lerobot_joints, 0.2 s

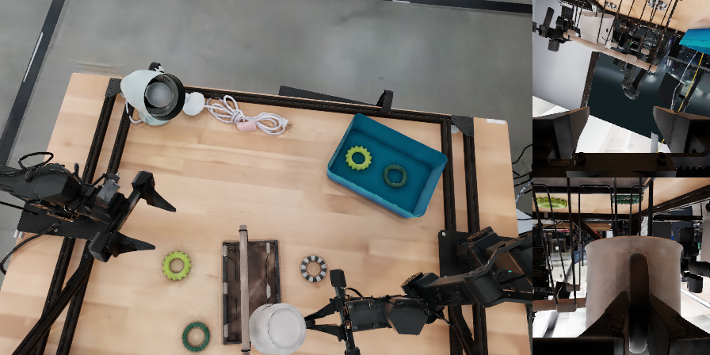R joints 36 111 25 77 20 -176, -190 -81 118, -25 96 -15, -97 -25 1, 9. L joints -7 0 0 0 5 -17, -50 222 212, -22 -97 0, 93 -22 -28, 80. Camera -168 18 910, 32 2 -95, 11 -99 2
{"right_j1.pos": 36.5, "right_j2.pos": 111.2, "right_j3.pos": 25.0, "right_j4.pos": 76.9, "right_j5.pos": 20.0, "right_j6.pos": -175.7, "right_grip.pos": 11, "left_j1.pos": -7.2, "left_j2.pos": 0.0, "left_j3.pos": 0.4, "left_j4.pos": 0.3, "left_j5.pos": 4.8, "left_j6.pos": -17.0, "left_grip.pos": 100}

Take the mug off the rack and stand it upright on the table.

{"right_j1.pos": 38.0, "right_j2.pos": 97.8, "right_j3.pos": 23.3, "right_j4.pos": 65.7, "right_j5.pos": 21.9, "right_j6.pos": -175.3, "right_grip.pos": 0, "left_j1.pos": -7.2, "left_j2.pos": 0.0, "left_j3.pos": 0.4, "left_j4.pos": 0.3, "left_j5.pos": 4.8, "left_j6.pos": -17.0, "left_grip.pos": 100}
